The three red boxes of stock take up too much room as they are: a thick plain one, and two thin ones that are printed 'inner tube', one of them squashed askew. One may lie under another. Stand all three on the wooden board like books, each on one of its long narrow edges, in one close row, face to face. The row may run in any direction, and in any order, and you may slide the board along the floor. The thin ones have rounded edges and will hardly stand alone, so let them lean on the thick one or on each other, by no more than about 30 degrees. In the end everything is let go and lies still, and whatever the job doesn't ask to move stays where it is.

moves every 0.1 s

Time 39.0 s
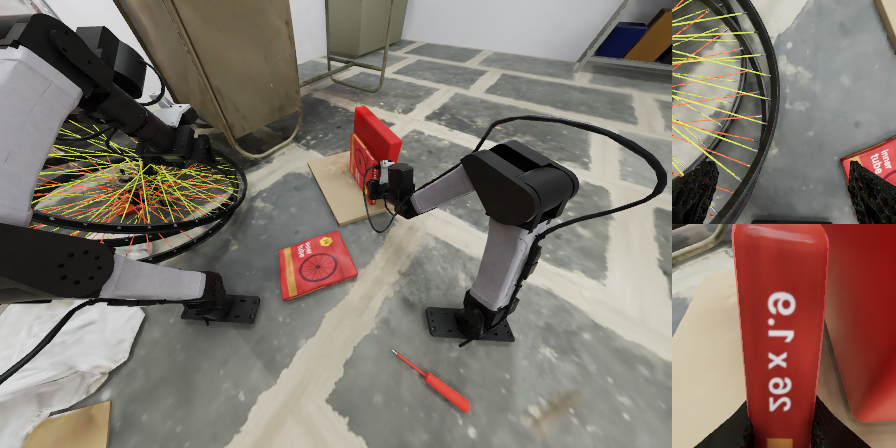C553 R531623393464540584593521529023 L416571348502592539600499497081

R504509499497500509515 L516525479496486500484
R503509498497500504515 L516523480497485501489
R502507496497500501513 L515523482498485501483
R501499496 L514524484499485502489
R503493491 L514526483499486502484
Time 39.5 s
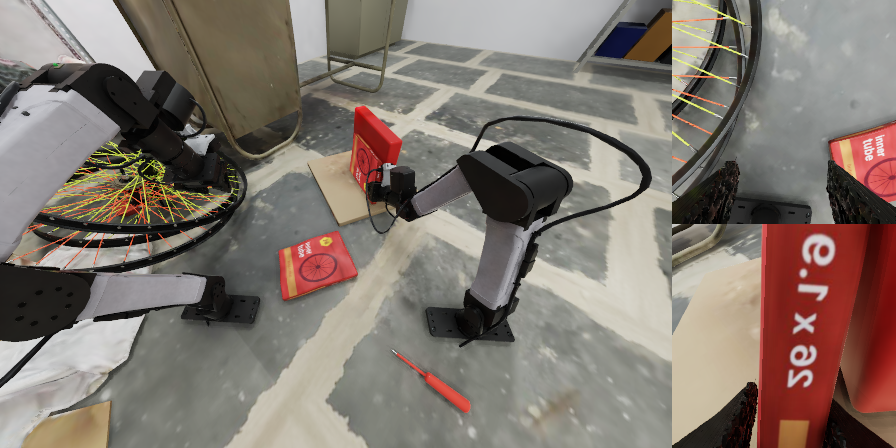C553 R532627392463541583592525529036 L425583339498596530600500507055

R505491486 L514526483500486502489
R509485476 L514525483501486501483
R511474472503500502500 L513526484502486501488
R512471460502498502500 L513526483503486501483
R513476451500497501500 L513527483503487501489
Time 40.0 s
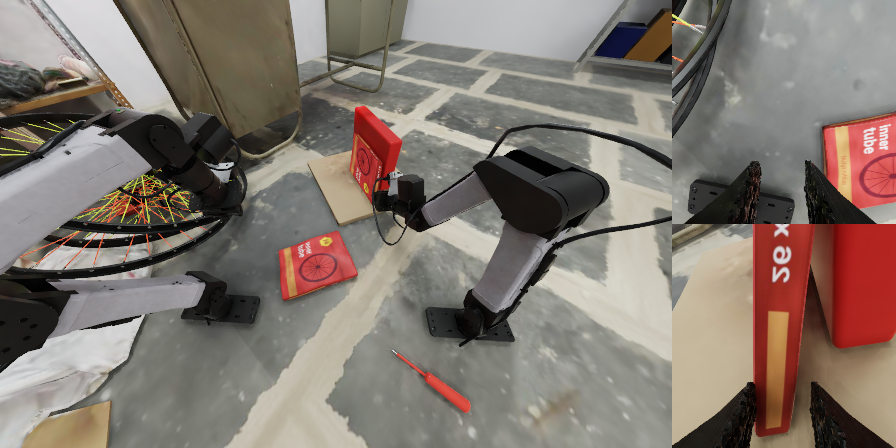C553 R537627379464546581593525528036 L433596329494597524599502515027

R503490446488489501490 L514527483503487500483
R491503445476481500490 L513528484504487500488
R481508448469475502486 L513528484504487499486
R478512446464473502491 L513528483505487499492
R478506447462475504487 L513528484506488498493
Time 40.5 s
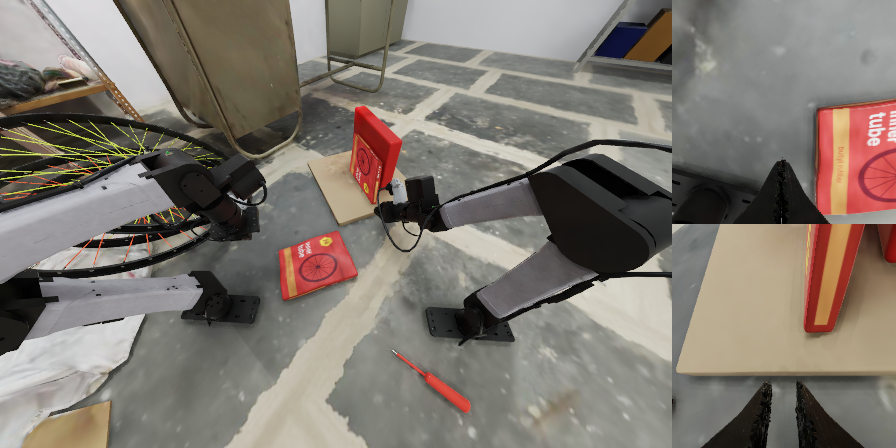C553 R533630361447565555585536538016 L441609320493597522598502522001

R478499446462476505492 L513529483506488497500
R480496442460478506487 L512529484507488496500
R483495440458480506491 L513529485507488496500
R486499439456482504500 L512530486508489495500
R488502438455483503500 L511530486508489495500
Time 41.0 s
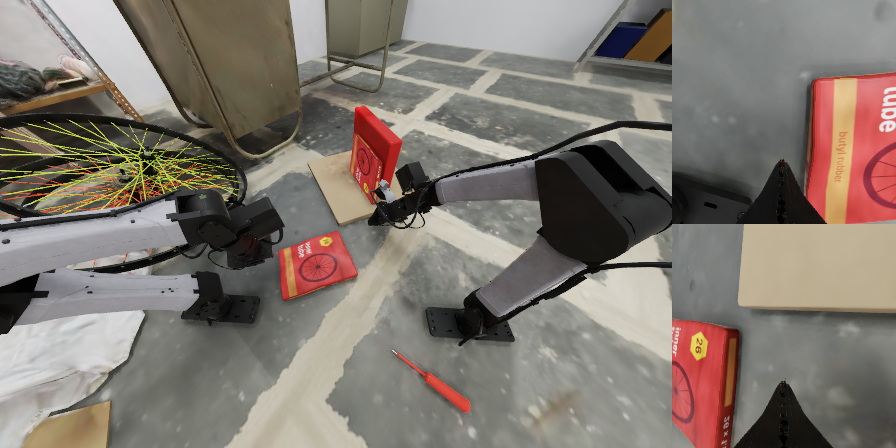C553 R525630346435575510573558536000 L447622310495597523596499527000

R491502447461486502500 L506527490508491496500
R492500456467489501500 L503522493508492497500
R494498470476492501500 L500515498508494498500
R494497480483494501500 L497511500507496500500
R496494485489495501500 L496505503506497501500
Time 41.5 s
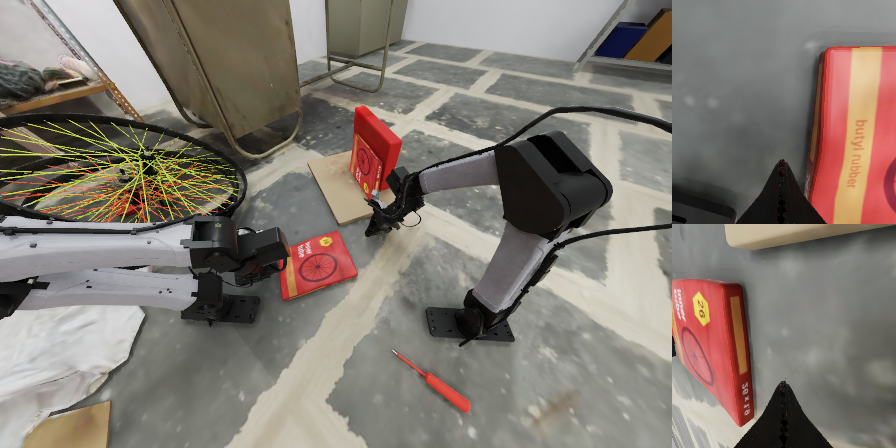C553 R523634338436575482570567525000 L449630305496596526595495530000

R497491486492496501500 L495502504505497501500
R497489487494497502500 L494500505504498502500
R497489488494498502500 L493501504504499502500
R497489489494498502500 L493500504504499503500
R497489489494498501500 L493501504504499503500
R497489489494498501500 L493500504504499503500
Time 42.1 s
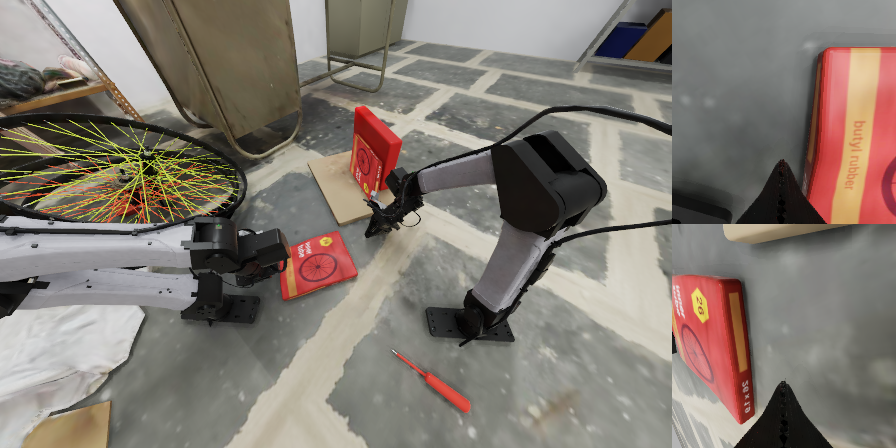C553 R523634338436574481570567525000 L449631305497596527595494531000

R498489489494498501500 L493500504504499503500
R498489490495498501500 L493500504504499503500
R498490490495498501500 L493500504504499503500
R498490490495498502500 L493500504504499503500
R498490490495498502500 L493501503503499502500
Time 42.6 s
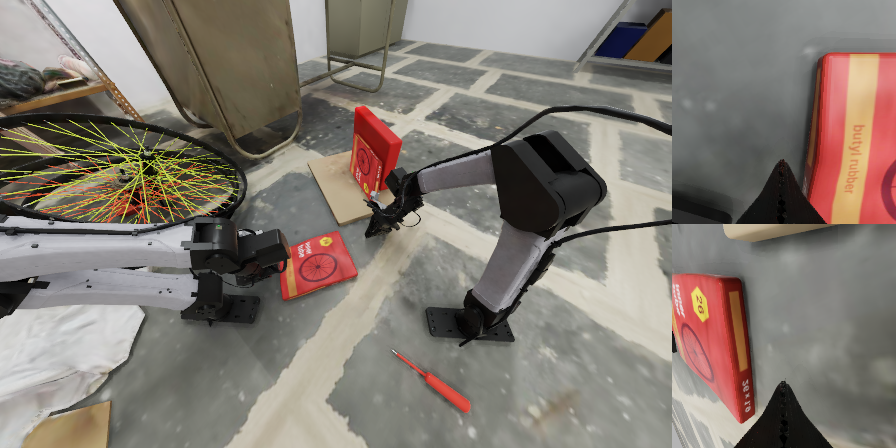C553 R523634338436574480570567525000 L448631306496596529595494532000

R498489490495498501500 L494501501
R498490490495498501500 L496500500
R498490490495498501500 L498499500
R498490490495498501500 L498499500
R498490490495498501500 L498499500
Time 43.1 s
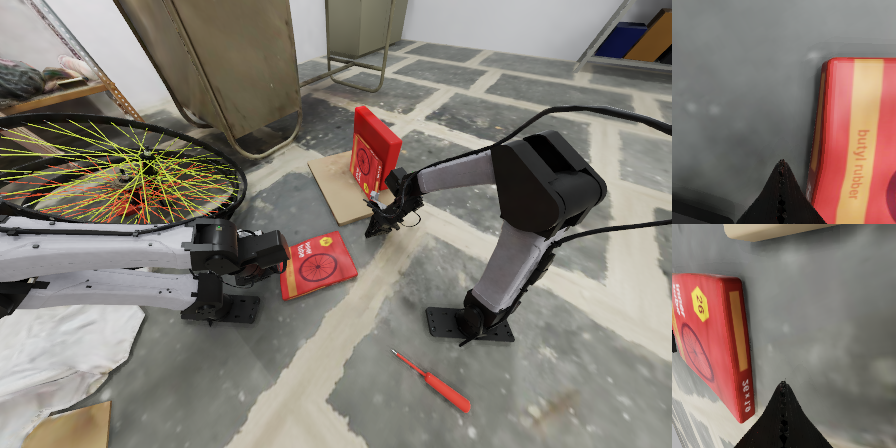C553 R523634338436574480570567525000 L448631306495595530595495532000

R498490490495498501500 L498499500
R498490491495499501500 L498499500
R499492492496499501500 L498499500
R500495493496500501500 L498499500
R500496495 L498499500
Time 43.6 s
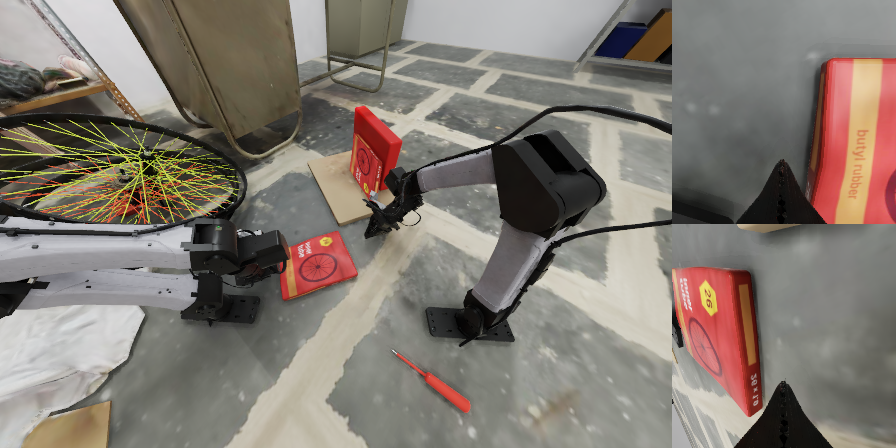C553 R522632336435573477569569524000 L448631306496595530595494532000

R500496496 L498500500
R501496496 L498500499
R501497497 L498500499
R500504495498499500500 L499510497500499502500
R498512494497498499500 L500519495
R498517494497499499500 L503523497
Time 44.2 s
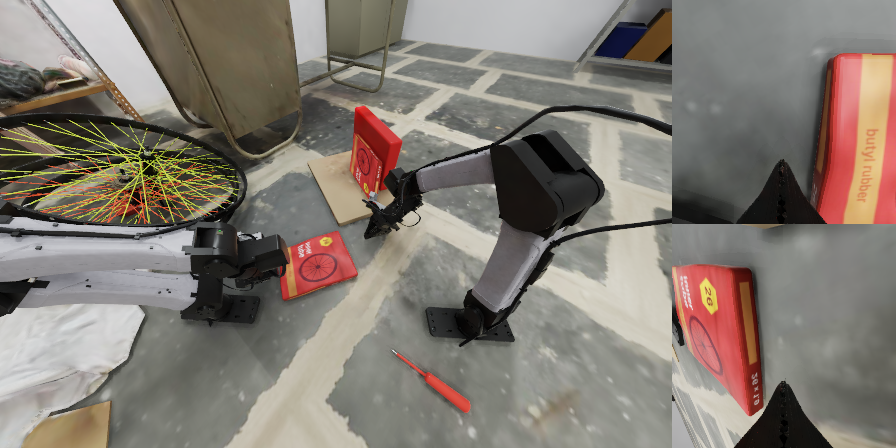C553 R522633335436572476569569524000 L447633305494595531595496532000

R499520495 L508521501
R500518498 L520513506501498497500
R501518498 L528508509501499495500
R502518496 L534503511501499495500
R502517495 L538499513502499494500
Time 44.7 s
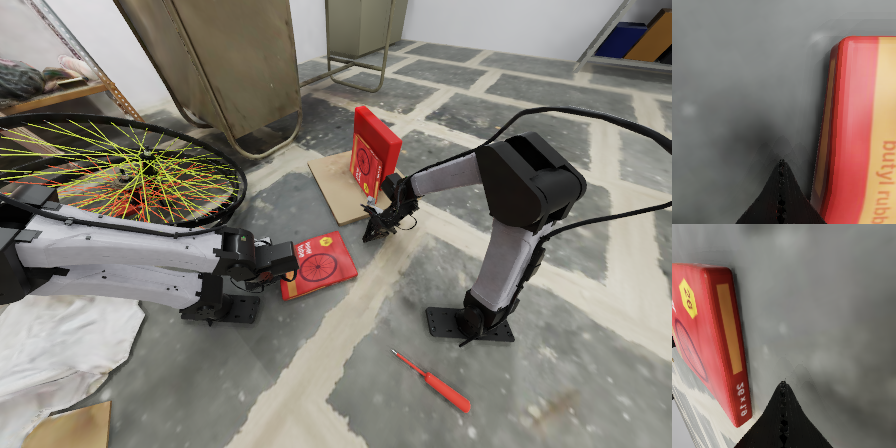C553 R521638335436573475569569524000 L451639306491595529595499533000

R502514496 L541496515502499493500
R502512496 L540495515502499493500
R502510495 L540496515502499493500
R502509494 L542495515502500492500
R503508494 L542496515502500492500
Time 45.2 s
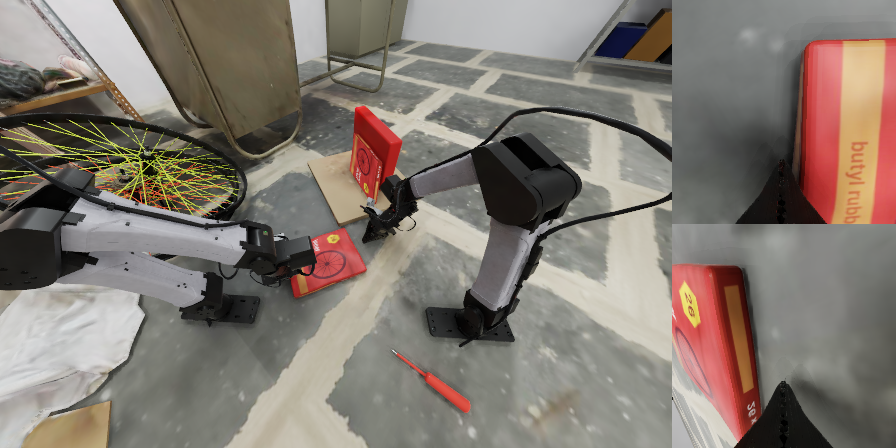C553 R521640336436573475568569524000 L461639310493595530594496533000

R503508494 L541496515502500493500
R503508494 L543494516503500490500
R503508494 L545492516504500486500
R500508493 L546490516504500484500
R498507493 L545490515504500484500
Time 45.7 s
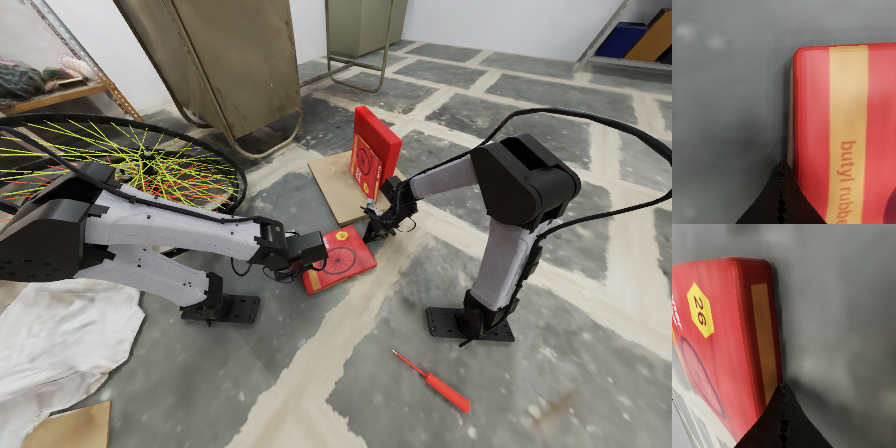C553 R521641335436573476568569525000 L469638312498595532594491533000

R494505493 L550487516505500482500
R491504492 L555485518505500479500
R489492489497498504500 L550485516505501479500
R487480487496496509500 L546485515505501480500
R485469485496495510500 L546485514505500480500
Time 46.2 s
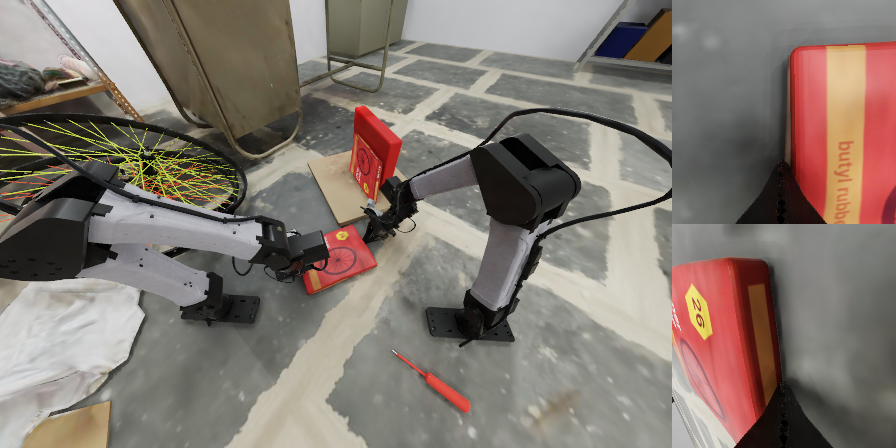C553 R521641335435572476569569523000 L470638312498595532594491533000

R482458485496495511500 L545485514505500480500
R483446484495496509514 L543485514506501479500
R482435486496496509509 L541485513506502478500
R482430486496496511528 L538484511507503475500
R482433484494497513521 L537482511508504472500
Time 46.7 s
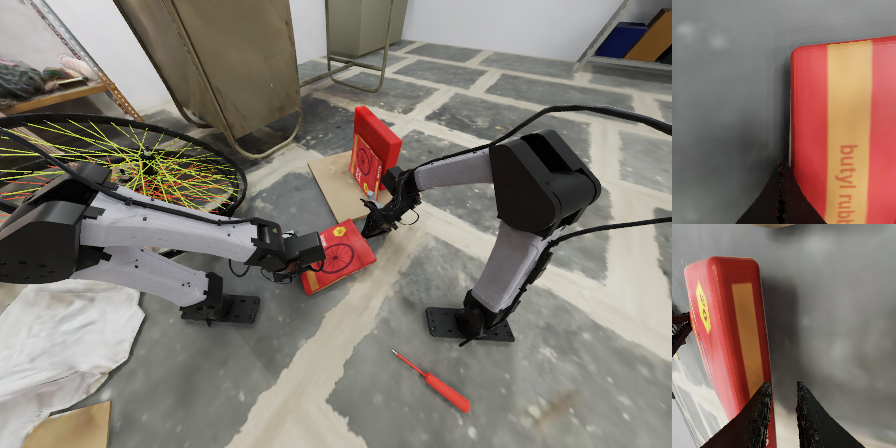C553 R520630336435572475568569524025 L468639312500595532594489532000

R481441479490497517531 L534481510509505470500
R481447477488497518520 L533481510509506470500
R474448475487498519510 L530482509509507471500
R467447476488499519500 L529482508509507472500
R459450476489501518500 L525484507508507474500
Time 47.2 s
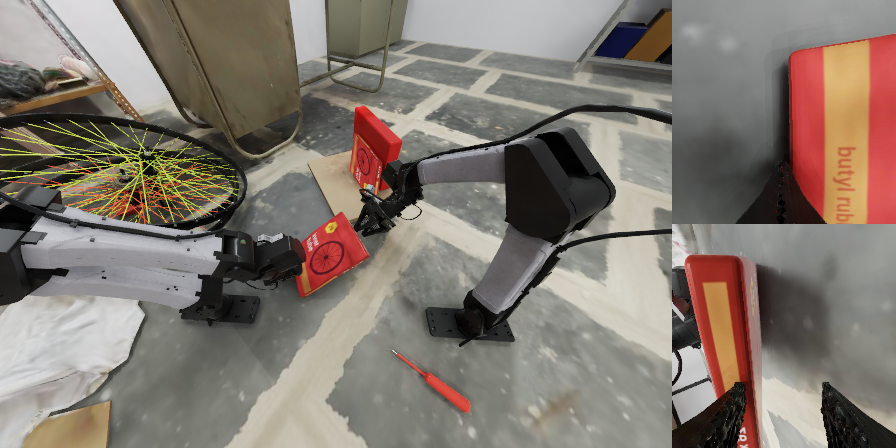C553 R514618330425558467556581515050 L465639311518591538592471525000

R455454477489503518500 L523485506508507475500
R452464479489505517500 L524485507506506479500
R452475480487507515500 L526485506505505481500
R462477487490505511540 L527484507504504484500
R473478492495503507540 L528484506503503485500
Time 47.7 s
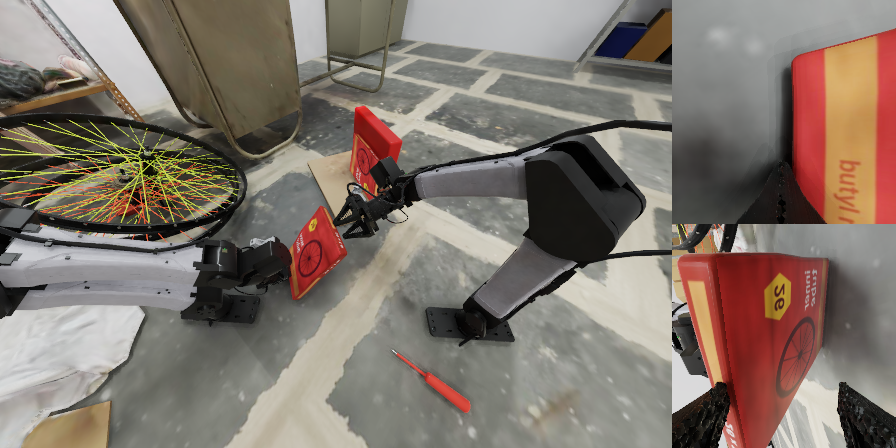C553 R499607324414538465540592501080 L461641310524588540592465520000

R481474497499501505525 L524487506502503488500
R487467501502501506505 L520490505502502490500
R488463501505500505500 L518491504501502492500
R486457500508499504500 L515493504501502493500
R484460499513496493500 L514493503501502493500
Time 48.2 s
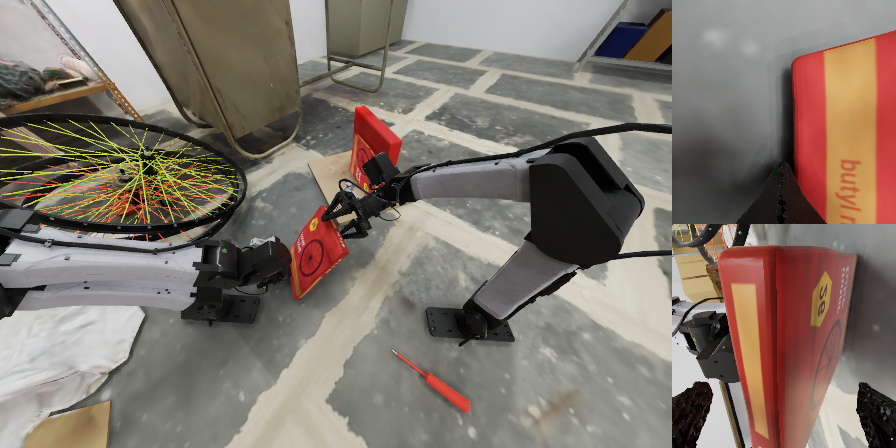C553 R493601323414536464539592501094 L461640310526588541591464520000

R485469497515494481500 L513494503501502494500
R485478496517493472500 L511495502500502495500
R490497494516493465500 L511495502500502495500
R500518493512496458492 L511495502500502495500
R506526494511497455492 L511495502500502495500
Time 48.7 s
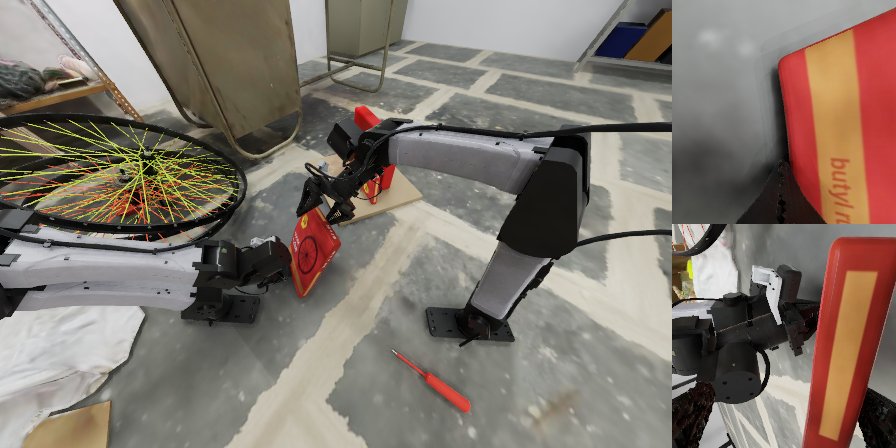C553 R483593322433566466562575523089 L462640311526587541591464520000

R515525497510499460460 L511495502500502495500
R522521500509500466460 L511495502500502495500
R528516503506501476460 L511495502500502495500
R528512506504501485460 L511495501500502495500
R525509506503500491462 L508492500500501496500
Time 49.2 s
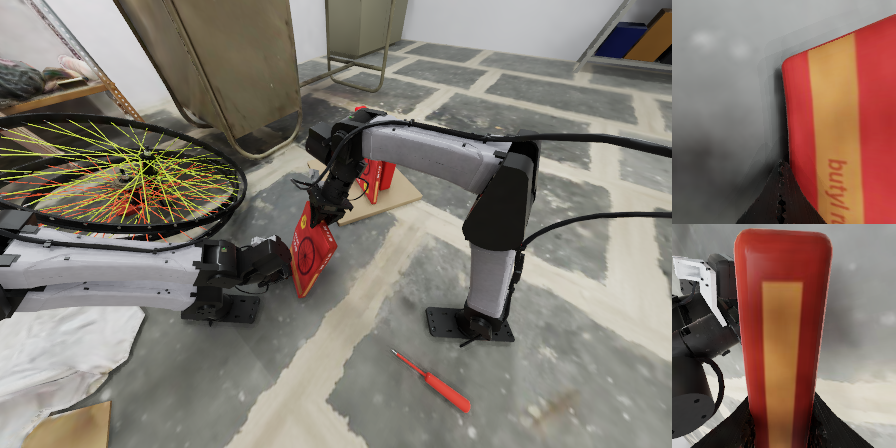C553 R486599321456585470580552529023 L462640311527587541591462519000

R523508507502500494477 L506488500500501496500
R523508506502501494480 L502479499499499501500
R522507505503501494480 L500471498497498506500
R522502505504501493480 L495463496495496510500
R524497506504501493490 L487462494494495514500
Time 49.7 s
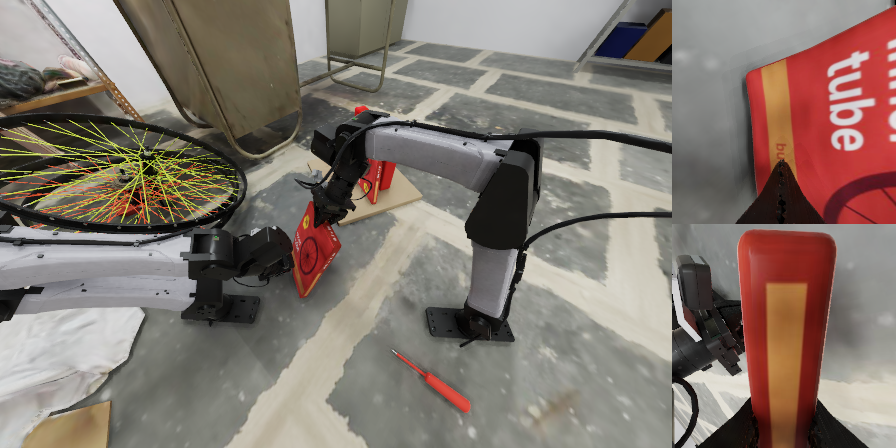C553 R487600322455583469579554530021 L466628312529586541589460520000

R528489507504501492490 L476476490493495518500
R531482508504502492490 L470486488493495519500
R529482507504502493490 L472496489494496516500
R524484505504502494490 L477500492496497513500
R519486503503502495490 L483502494498498510500
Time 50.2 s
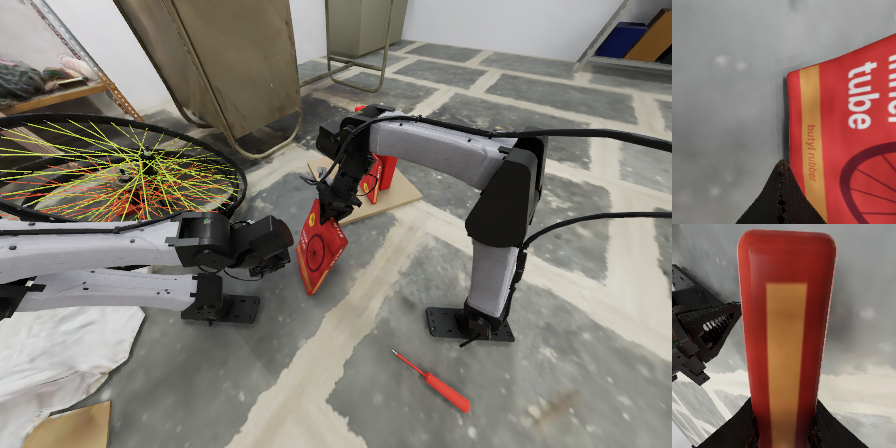C553 R491599324458585469581551530021 L462623311519591537592471525000

R516486502503502496490 L487501495498498508500
R515486503503502496490 L490500496499498506500
R514486503503502497490 L491499497499498506500
R514486503503502497490 L492499497499499506500
R513486503503502497490 L492499497499499506500
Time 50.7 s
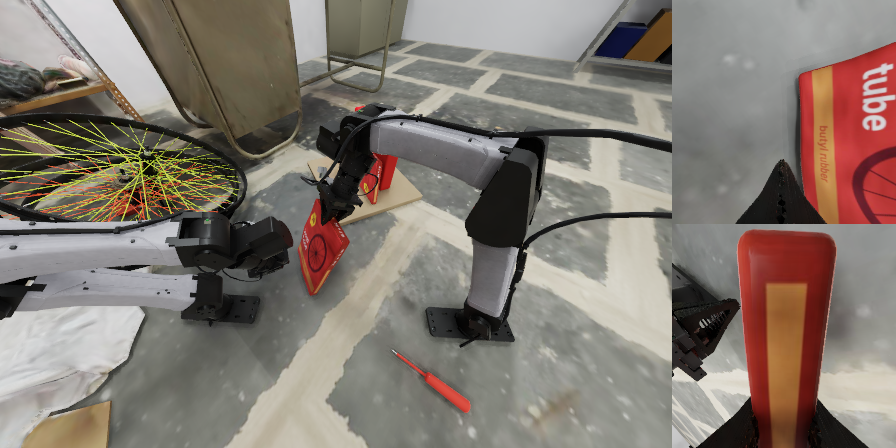C553 R492599324459586469581550531021 L461623310517592537593473525000

R513486503503502497490 L492499497500499505500
R513486503503503497490 L492498497500499505500
R512487503503502498490 L492499498500499505500
R512487503503502498490 L492499498500498505500
R512487503503503498490 L492498498500498505500
R512487503503503498490 L492498498500498505500
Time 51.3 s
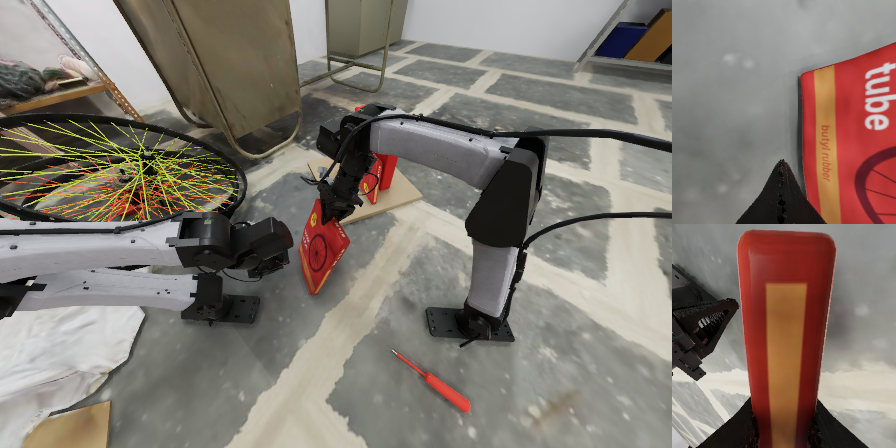C553 R492599324460586469581549531021 L461623310517592536593473525000

R512487503503503498490 L492498498500499505500
R512487503503503498490 L492498498500499505500
R512487503503503498490 L492498498500499505500
R511487503503502498490 L492499498500499505500
R509488502502502499490 L492498498500499505500
R504490501 L492499498500499505500
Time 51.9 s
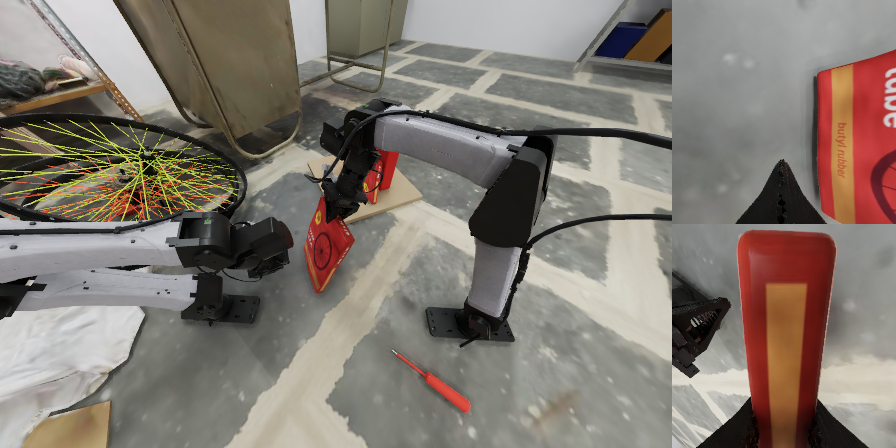C553 R495598324462588471583546530021 L461623310517592536593473525000

R500491500 L492499498500499505500
R499491499 L492498498500499505500
R498491499 L492498498500499505500
R498491499 L492499498500499505500
R498490499 L492499498500499505500
R499482503503501506490 L490492499498508508500
R501473506504502510490 L487485500496518510500
R507453518511505517490 L488471511497527509500
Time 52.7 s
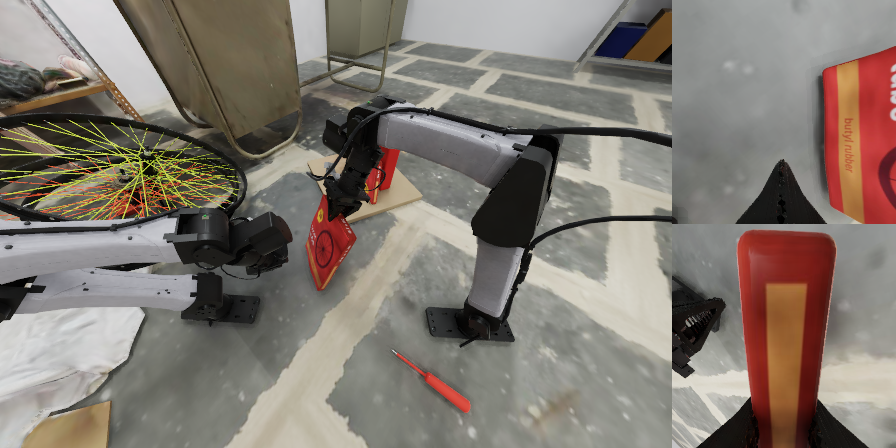C553 R497596326461588473584546529021 L460620312517592535595475519000

R511436528516507524490 L489462519498532507500
R514428536522508527490 L491457525502536504500
R513429540525507529490 L493458526504539502500
R510435543528505528490 L494458527508541501500
R509439546530503527490 L496457528510542499500
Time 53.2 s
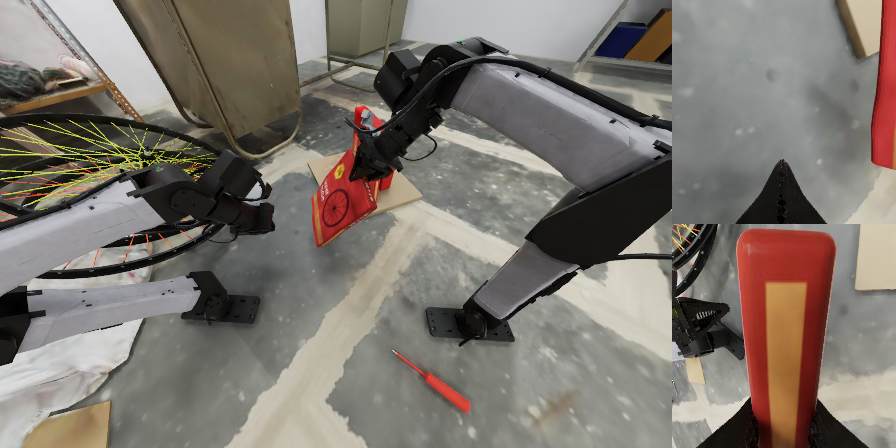C553 R510573339440580503577557528021 L455603328527589537596476488000

R510439549533502526490 L499456529514543499500
R512435551537501525490 L500457529516543498500
R514430551542501523490 L500458528519542498500
R515426550546500521490 L500457528522542496500
R517424549549499518490 L500456528525540496500
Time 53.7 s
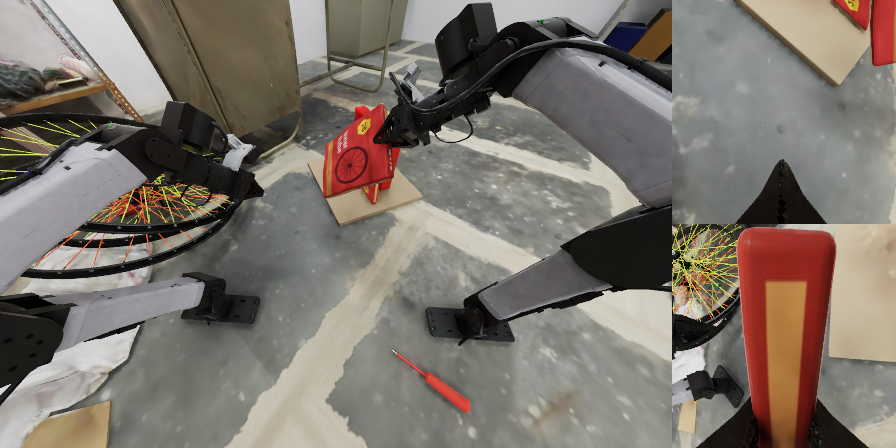C553 R524558356431563534572558538021 L449587345544579544583483447000

R519422549552499516490 L499456530527538495500
R522422548555499512490 L500461526525532495500
R524421547557500509490 L500465523522526495500
R527421544560501504490 L503474516516519496500
R529420542562502500490 L504479512511513496500
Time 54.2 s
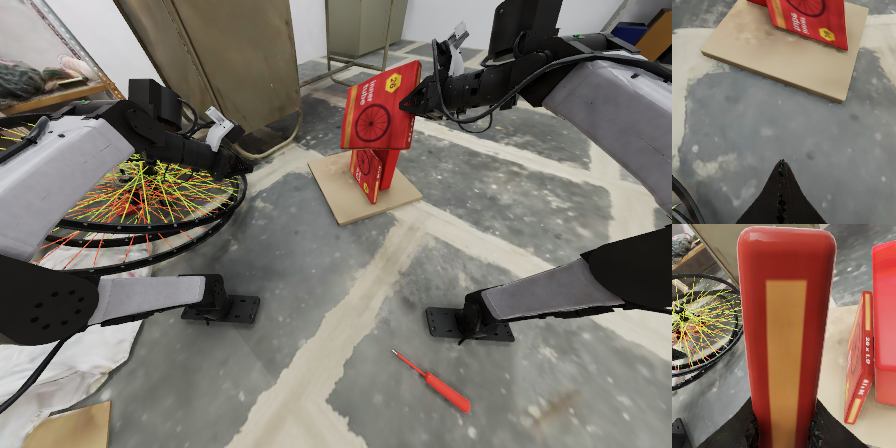C553 R539546373433539563574542553021 L443577355556567548566498425000

R533424539563504494490 L507485507507509496500
R535427537564505490490 L507488504504506495500
R538435534563508485490 L508490503502505495500
R541440531562511482490 L507491503502504495500
R541449529559513480490 L507491503501504495500
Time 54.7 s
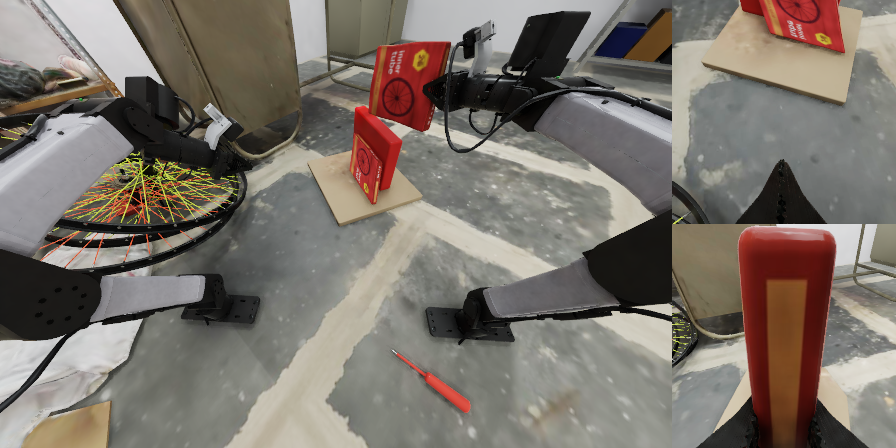C553 R556543388445516582583505555021 L443576355558566548564501423000

R543456529557516478490 L507491503501503495500
R540473529550516480490 L507491503501503496500
R538491531543516482490 L507491503501503496500
R530513529532513489490 L507491503501503496500
R523526526524510494490 L507491503501503496500
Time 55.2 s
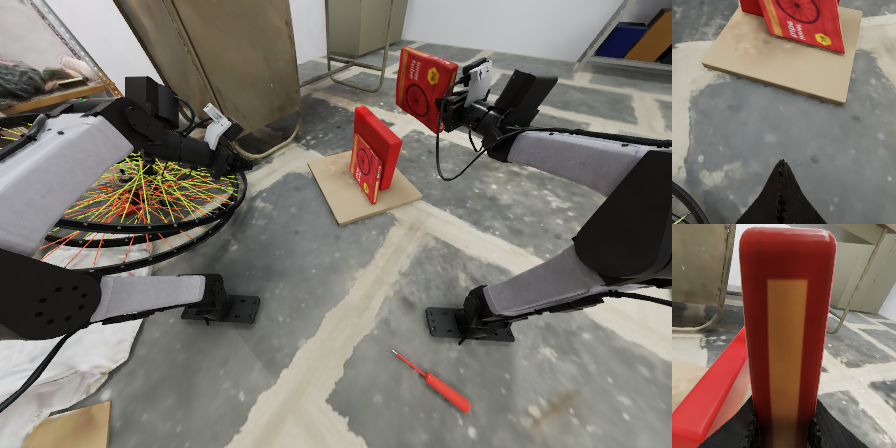C553 R571556399460503592589476539021 L443576355558565548563501423000

R513530520519506500490 L506491503501503496500
R507528516517504504490 L506493502501503496500
R500525513516503507490 L505496501500502497500
R496524512515503510490 L504498500500502497500
R488524511515502511490 L503498501
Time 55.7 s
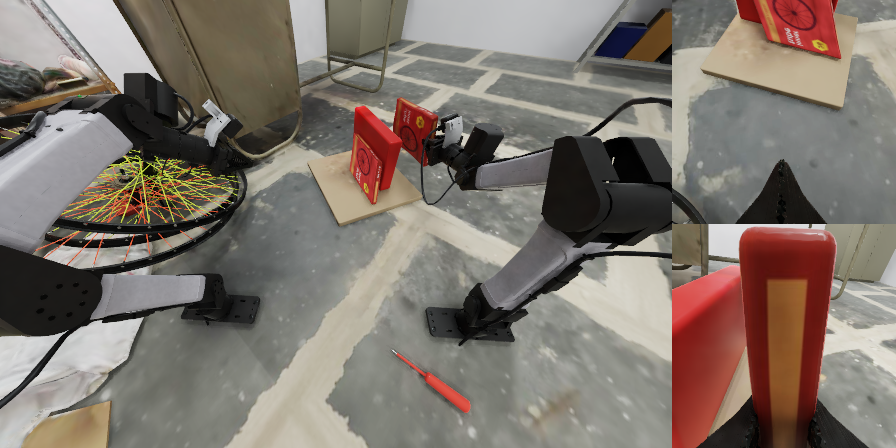C553 R574589405466511593592485536021 L444574356560564548562500422000

R481524510514501512490 L503498501
R478510507516500509490 L503498501
R479495505518499506490 L502498501
R483477503522500502490 L502498501
R484468501525501498490 L502498501
